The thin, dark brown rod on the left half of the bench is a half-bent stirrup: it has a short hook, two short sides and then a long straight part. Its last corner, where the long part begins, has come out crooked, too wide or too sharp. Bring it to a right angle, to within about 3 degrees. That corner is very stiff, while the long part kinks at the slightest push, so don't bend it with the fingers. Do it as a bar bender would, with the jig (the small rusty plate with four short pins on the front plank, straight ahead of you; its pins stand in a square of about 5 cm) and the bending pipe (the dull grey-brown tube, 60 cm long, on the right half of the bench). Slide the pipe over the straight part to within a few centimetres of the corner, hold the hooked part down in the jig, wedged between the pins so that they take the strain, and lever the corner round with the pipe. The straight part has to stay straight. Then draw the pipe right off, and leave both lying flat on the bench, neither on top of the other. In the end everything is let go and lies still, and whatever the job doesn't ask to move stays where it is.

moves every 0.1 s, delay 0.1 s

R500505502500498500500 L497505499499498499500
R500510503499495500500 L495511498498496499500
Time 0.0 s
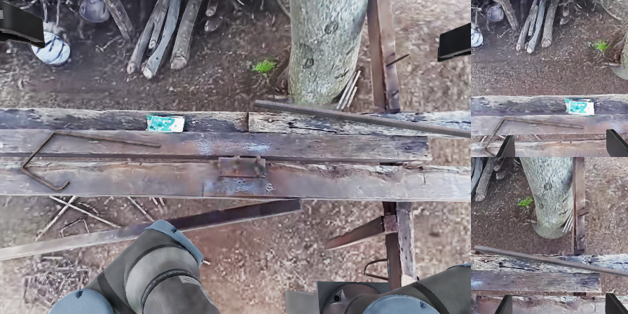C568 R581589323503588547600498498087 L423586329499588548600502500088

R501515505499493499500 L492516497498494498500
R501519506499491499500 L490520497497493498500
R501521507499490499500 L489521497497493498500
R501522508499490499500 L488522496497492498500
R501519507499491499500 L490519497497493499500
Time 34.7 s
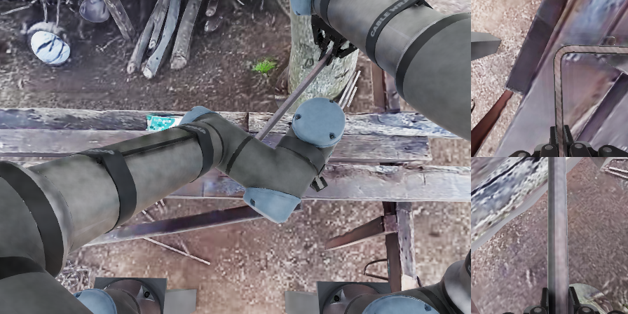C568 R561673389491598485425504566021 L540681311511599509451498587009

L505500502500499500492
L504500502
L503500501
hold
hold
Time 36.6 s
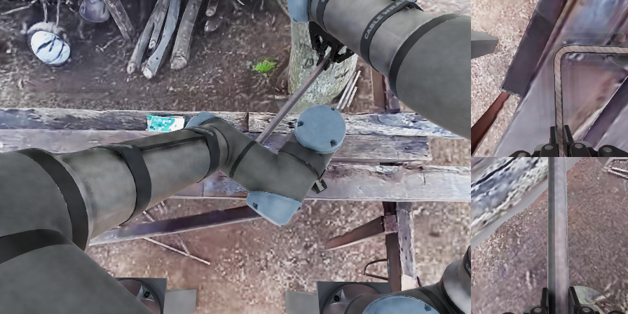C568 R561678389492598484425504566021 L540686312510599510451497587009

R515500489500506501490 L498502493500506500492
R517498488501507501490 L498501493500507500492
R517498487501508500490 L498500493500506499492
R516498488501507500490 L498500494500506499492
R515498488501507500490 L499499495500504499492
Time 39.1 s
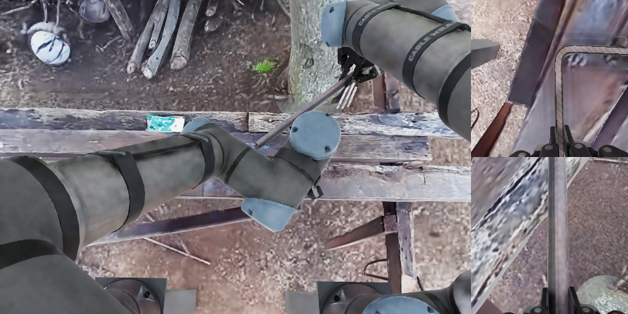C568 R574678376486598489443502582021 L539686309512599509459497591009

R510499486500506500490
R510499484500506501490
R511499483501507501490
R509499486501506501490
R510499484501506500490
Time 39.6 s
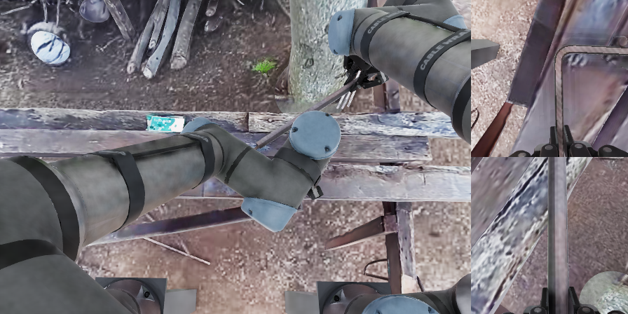C568 R577678371485598490449501586021 L539686309512599509459497591009

R510499483501507500490
R509499485500506500490
R509499483500506500490
R510499482501507501490
R508499485501506501490
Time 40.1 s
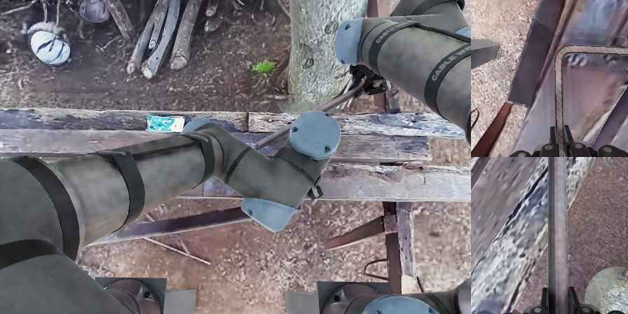C568 R580678367485599492454500589021 L539686309512599509459497591009

R508499484501506501490
R508499484501506500490
R507499485501506500490
R507499485500506500490
R507499485500505500490
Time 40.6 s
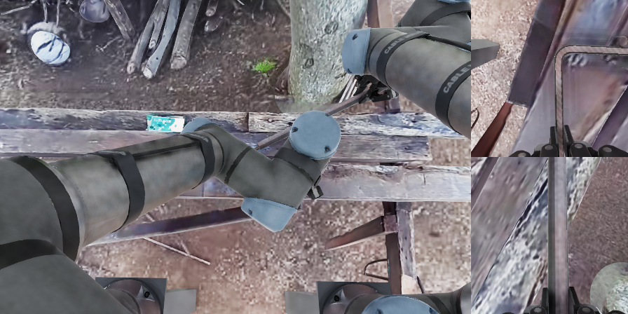C568 R582678362484598494460499592021 L539686309512599509459497591009

R507499485500505501490
R506499487500504501490
R505499487501504501490
R505499488501504500490
R505499489501504500490
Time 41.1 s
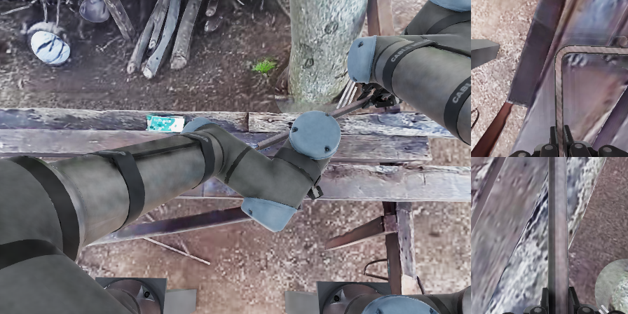C568 R583678359483598495464499593021 L539686309512599509459497591009

R504499490500504500490
R504500490500504500490
R503500492500503500490
R503500492
R503500493500502500490
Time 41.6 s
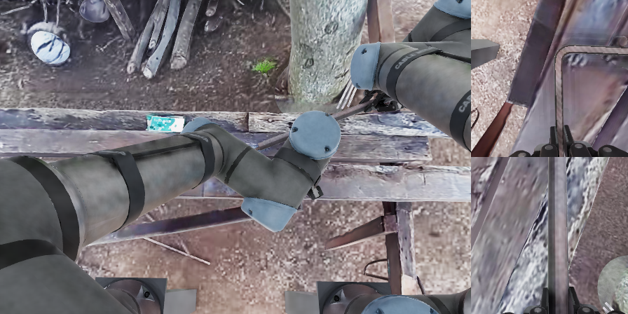C568 R584678356483598496468498595021 L539686309512599508459497591009

R503500493
R503500493500502500490
R503500493
R503500494500502500490
R502499494
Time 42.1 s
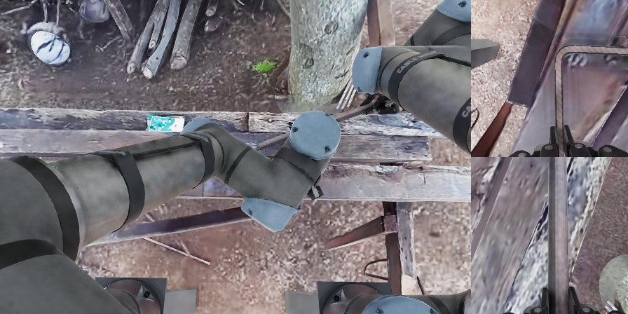C568 R585678354483598497469498595021 L539686309512599508459497591009

R502499494500502500490
R502499494
R502499494500502500490
R502500494
R502500495
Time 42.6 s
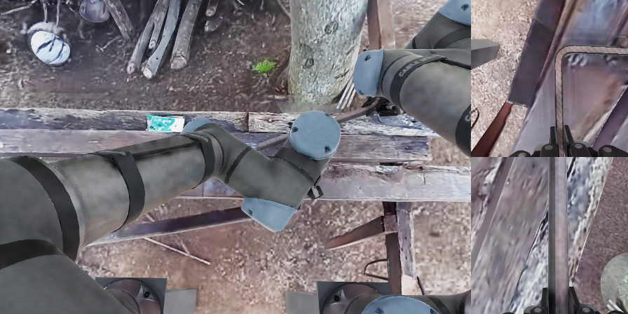C568 R585678353483598497471498596021 L539686309512599508459497591009

R502500496500502501490
R502500496
R502500495
R502500496
R502500496
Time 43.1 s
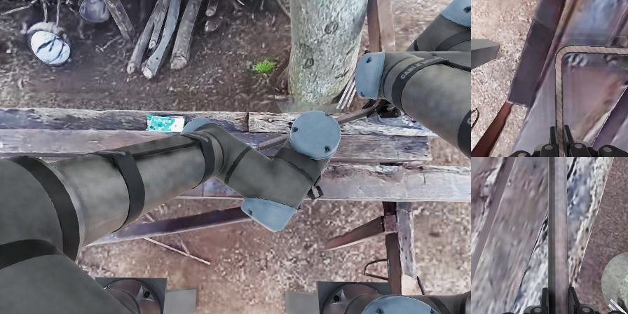C568 R586678352482598497472497596021 L539686309512599508459497591009

R501499497
R501499498
R501499498
R501499498
R501500498
R501500498
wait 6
R499499504500498499490
R497499510499495499490
R496498515499493499490
R494498519499491499490
R492497520499491500490 L500499502500499501492
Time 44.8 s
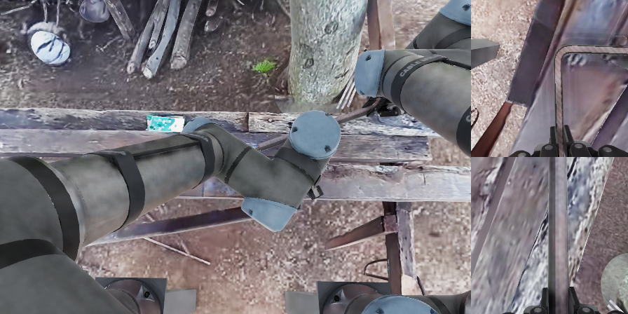C568 R585678353483598497470498595021 L539686309512599509459497591009

R491497521499491500490 L501498503500497501492
R490496522500491500490 L501497504499496501492
R491496519500492500490 L501497503499496500492
R492491516500493500490 L502492502499496500492
R492487514500494500490 L502488502499496500492
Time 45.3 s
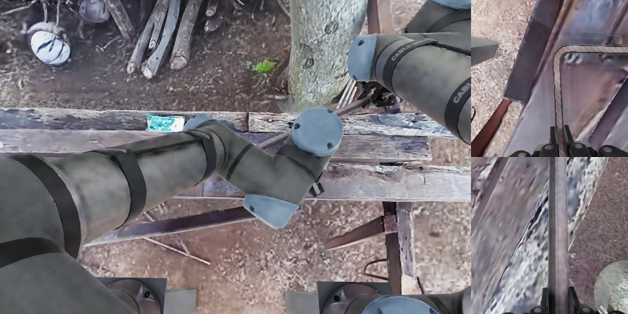C568 R583677359483598494461499592021 L539685310511599509456497590009

R492483512500495500490 L502484503500495500492
R493482511500495500490 L502482503500495500492
R497486507500498500490 L496486501500498500492
R501490504500501501490 L490490500
R505494501500503501490 L484494498500502500492
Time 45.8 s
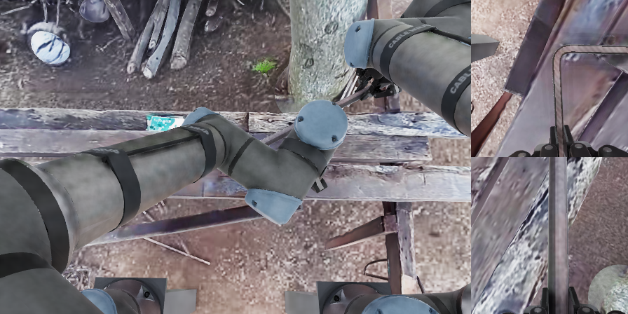C568 R581673363484598493457499590021 L539681311510599509452497588009

R508496499500505501490 L479498497499503501492
R510498498500506501490 L477500496499504501492
R510498498500506501490 L476501496499505501492
R510499497500506502490 L477501496499505501492
R509500497500506502490 L477501496499505501492
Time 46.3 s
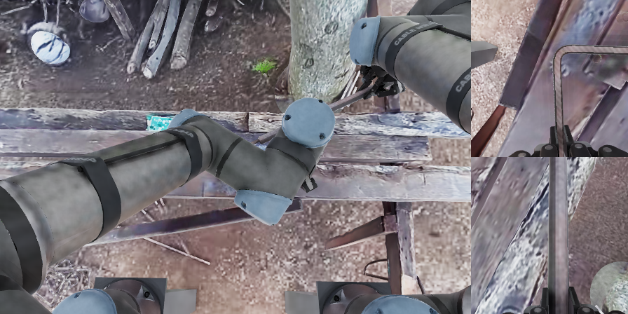C568 R583673363483598493461499592021 L533681311509599509455496589009

R509500497500505502490 L477501496499505501492
R509500497500505501490 L476501496499505501492
R509500497500505501490 L476501496499504501492
R509501497500505501490 L476501496499504501492
R509501497500505501490 L476501496499504501492
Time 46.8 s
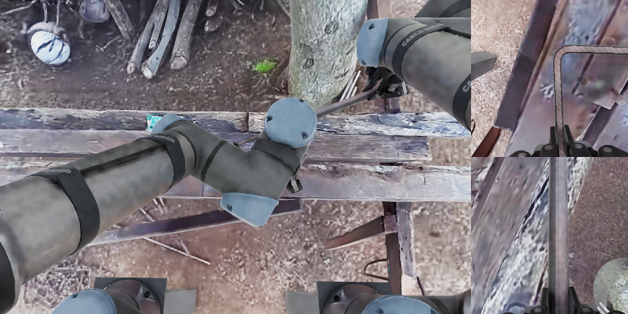C568 R586673362481598494466499594021 L526681310508599508460496591009

R509501497500504502490 L476501496499505500492
R509501496500504502490 L476501496499505500492
R509502495500504502490 L476501496499505500492
R508502494499504501490 L476501496499505501492
R508503494499505501490 L476501496499504501492
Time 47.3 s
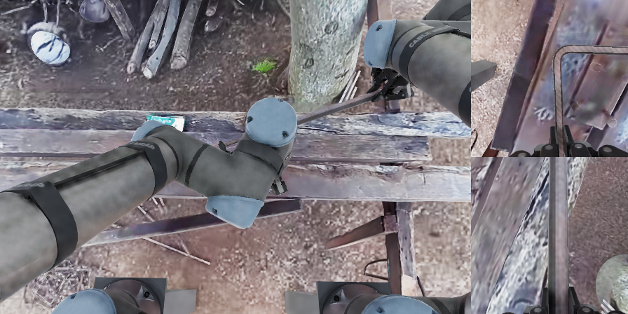C568 R588673361479598495470499596021 L519681310508599506464497593009

R508503494499505501490 L476501496499504501492
R509503494500505501490 L476501496499504501492
R509503494500505502490 L476501496499504501492
R507502495500503501490 L482501496499504501492
R507502494500503501490 L481501496500504501492
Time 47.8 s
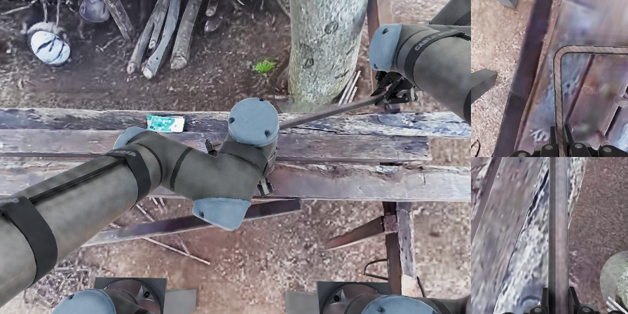C568 R591674359478597495475499597021 L511682309507600505468497595009

R507502493500503501490 L481501497500504501492
R507502492500504501490 L479501497500504501492
R508502491500504502490 L477501497499504501492
R508502490500504502490 L476501497499504501492
R508502490500504502490 L476501497499504501492
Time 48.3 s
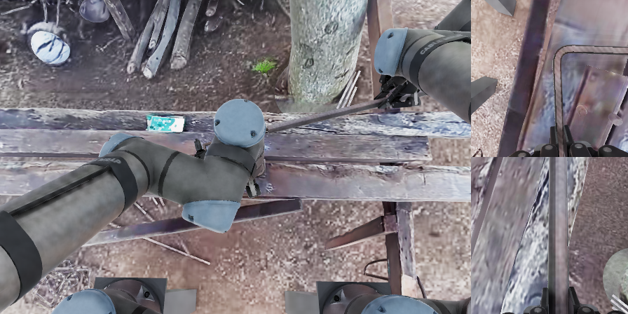C568 R593676357477597495478499598021 L505682309506600505472497596009

R508502490500504502490 L476501497499504501492
R506502492500504501490 L481501497500504501492
R506502491500504501490 L481501497500504501492
R506502490500504501490 L481501497500504501492
R507503489500504501490 L479501497499504501492
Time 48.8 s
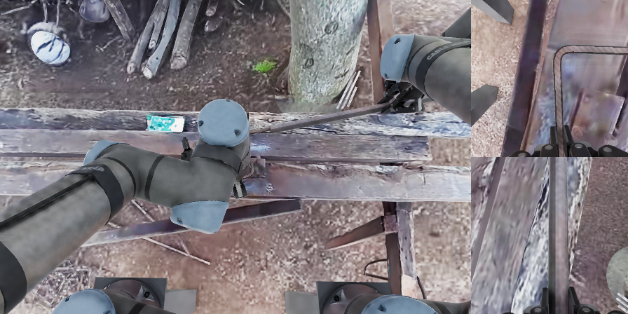C568 R595677354475597496482500598021 L498682308505600504475497597009

R507503488500504501490 L477501497499504501492
R508503487500504501490 L476502497499504501492
R508504487500504502490 L476502497499504501492
R508504487500504502490 L476502497500504501492
R506503490500504501490 L481501497500504500492
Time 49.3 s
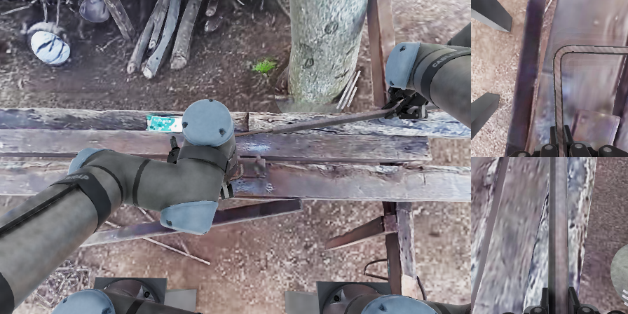C568 R597678350474597497486500599021 L491682308504600503479497598009

R506503489500504501490 L481501497500504500492
R505503488500504501490 L480501497500504501492
R506503486500504501490 L479501497499504501492
R506504484500504502490 L478501497499504501492
R506504484500504502490 L477501497499504501492
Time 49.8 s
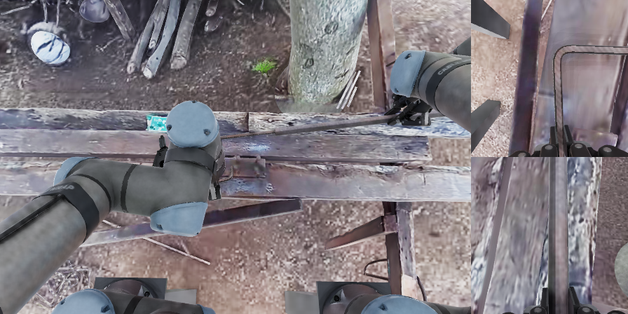C568 R599679347473596497490500600021 L485683307503600503483497599009

R506505483500504502490 L476501497499504501492
R506505483500504501490 L476502497500504501492
R505504486501504501490 L480501498500504501492
R505504486501504501490 L480502498500504501492
R505504485501504501490 L480501498500504501492
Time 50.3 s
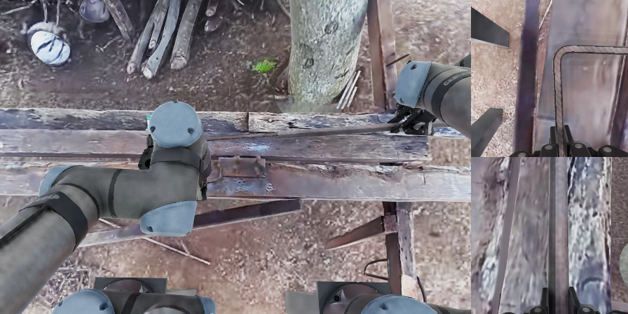C568 R601681342471596498494500600021 L478683307502600503487497599009

R505504483500504501490 L479501498500504501492
R505505482500504501490 L478501497500504501492
R505505481500504502490 L477502497499504501492
R505506480500504502490 L476502497499504501492
R505506480500504502490 L476502498499504501492
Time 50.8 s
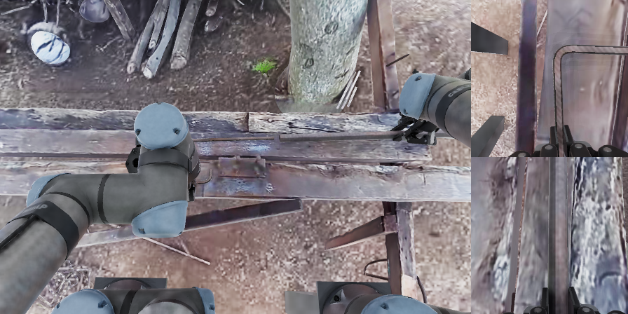C568 R602683337470595499498500600021 L471683307500600503491497600009

R504505483500504501490 L480501498500504501492
R505507488 L486507498
R506509493 L492513498
R506509496 L496514499
R505510498 L499514499
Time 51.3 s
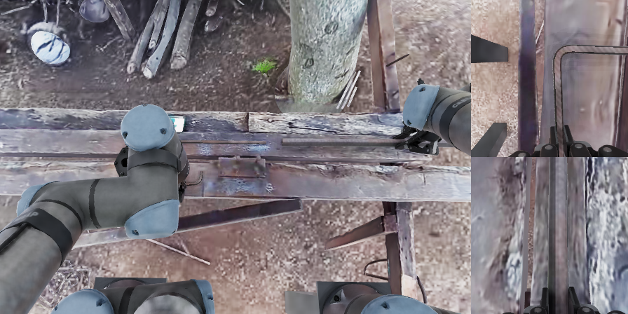C568 R604685332469595500502500600021 L466685307499600503495497600009

R503510499 L500513499
R502509499 L501511499
R501507499 L501509499
R500506499 L501506499
R500504500 L501504499
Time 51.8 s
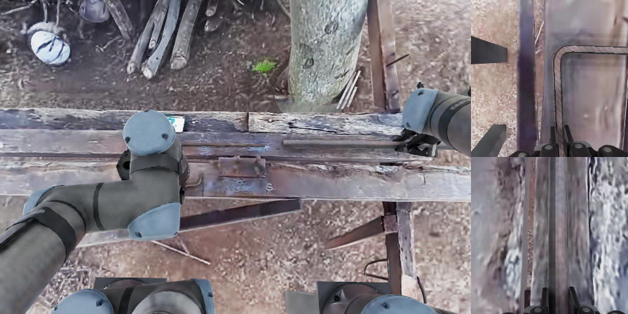C568 R604688332469595500502500600021 L465688306499600503495497600009

R500502500 L501503499
L501502499
R500501500500500500514 L501501499500500499527
R500500500500500500509 L501501500500500499527
R500500500500500500509 L501500500500500499527
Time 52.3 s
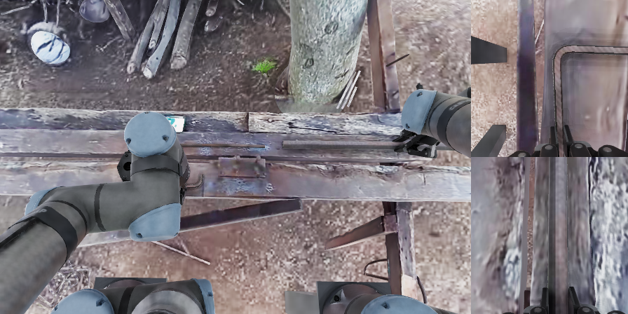C568 R604688332469595500502500600021 L465689306499600503495497600009

R500500500500500500509 L501500500499500499527
L500500500500500500517
hold
hold
hold
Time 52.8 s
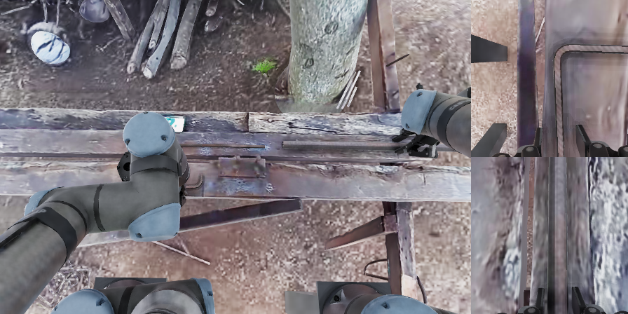C568 R604688332469595500502500600030 L466689306500600503495497600036

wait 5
R500494499 L501494501
R500488499 L501488502
R500483500 L501483503
R500478501 L500479504
R501476501 L500477504
R501480501 L500481503
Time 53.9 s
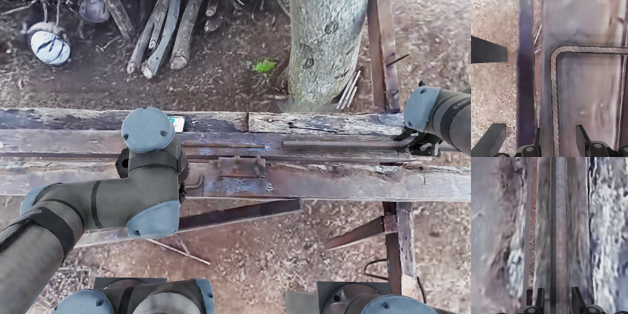C568 R604685332469595500502501600030 L466686307500600503495497600036

R501480501 L500481503
R500479501 L500480503
R500478501 L500479504
R500476501 L500477504
R500475501 L500476504
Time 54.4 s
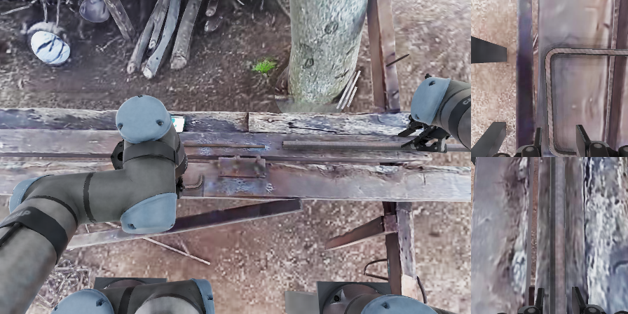C568 R604679332469595500502501600030 L466680308500600503495497600036

R500475501 L501476504
R500476501 L501477504
R500481501 L501483503
R500487501 L500488502
R500492501 L500493501
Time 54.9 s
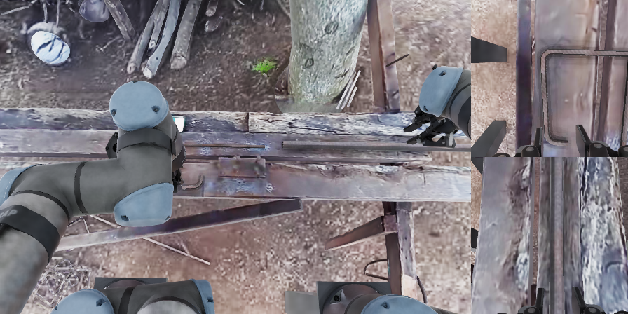C568 R604672332469595500502501600030 L466673310500600503495497600036

R500496501 L500497500
R501497501
R500498501
hold
hold
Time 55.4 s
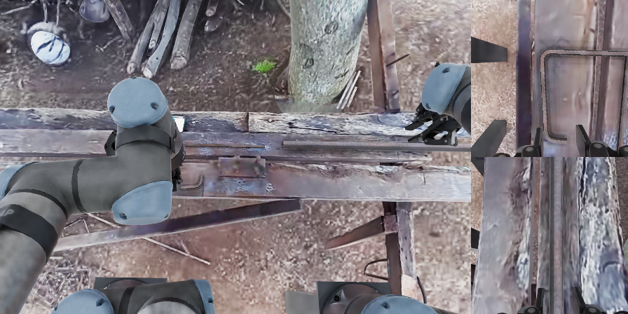C568 R604671332469595500502500600030 L466672310500600503495497600036

hold
hold
hold
hold
hold
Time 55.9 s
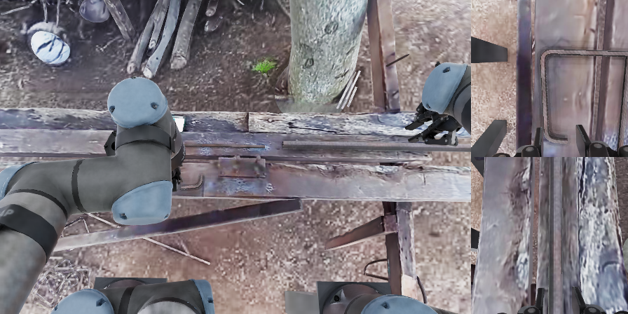C568 R604671332469595500502500600030 L466672310500600503495497600036

hold
hold
hold
hold
hold
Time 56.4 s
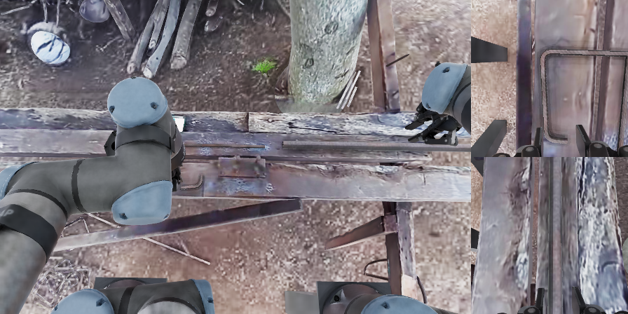C568 R604671332469595501502500600030 L466672310500600503495497600036

hold
hold
hold
hold
hold
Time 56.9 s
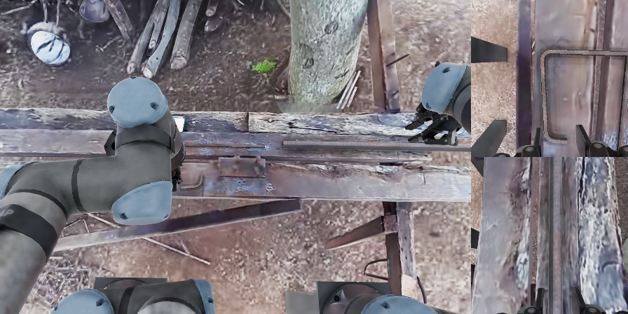C568 R604671332469595501502500600030 L466672310500600503495497600036

done
